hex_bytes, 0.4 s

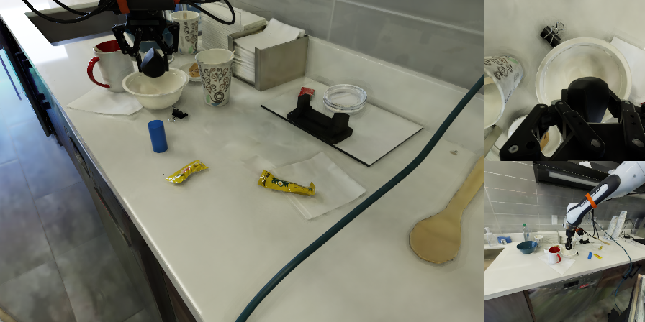R -206 298 718, -1 100 0, -100 -1 -9, 53. Camera 387, -1 63 78, 100 1 0

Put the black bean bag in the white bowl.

81D80496E800800800DBE
